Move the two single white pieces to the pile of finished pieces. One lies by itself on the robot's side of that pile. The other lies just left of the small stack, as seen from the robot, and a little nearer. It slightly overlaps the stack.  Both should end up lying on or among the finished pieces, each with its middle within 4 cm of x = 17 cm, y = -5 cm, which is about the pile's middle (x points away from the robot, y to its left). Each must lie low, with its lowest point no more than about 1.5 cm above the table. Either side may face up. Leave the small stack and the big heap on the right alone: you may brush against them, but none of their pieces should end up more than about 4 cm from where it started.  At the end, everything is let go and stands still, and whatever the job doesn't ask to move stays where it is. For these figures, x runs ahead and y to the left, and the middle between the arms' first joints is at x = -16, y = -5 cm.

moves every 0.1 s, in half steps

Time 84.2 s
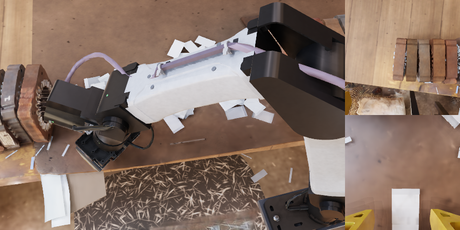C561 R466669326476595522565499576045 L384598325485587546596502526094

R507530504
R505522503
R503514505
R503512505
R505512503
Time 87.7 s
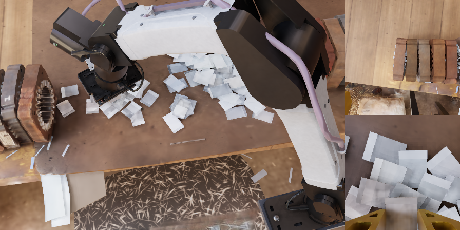C561 R466667357482595527583499556024 L384598325485587546596502526094

R505508512
R505504512
R505500512
R505496512
R505496512
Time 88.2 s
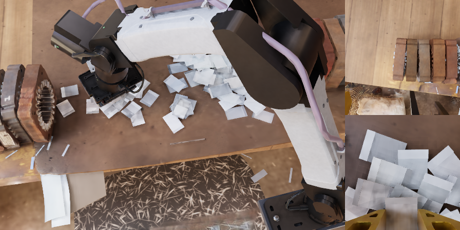C561 R466668357483595527583499556024 L384598325485587546596502526094

R504496509
R502496507
R501496504
hold
hold
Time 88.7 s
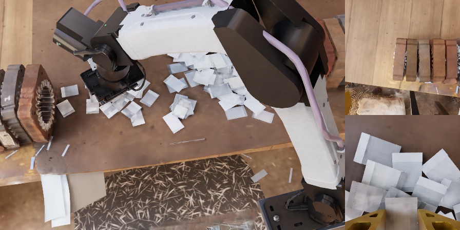C561 R467668358483595527582498557024 L384598325485587546596502526094

hold
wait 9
R500496500499500502514
R498494499499500502512
R500484500499500502507
R499476498
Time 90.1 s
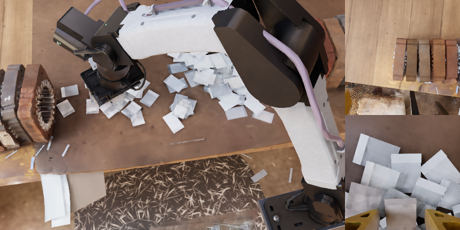C561 R467668359483595527582498557036 L384598325485587546596502526094

R510452492496498499500
R518426486
R535414476492496500500
R548410465485494500500
R566434453480492497505
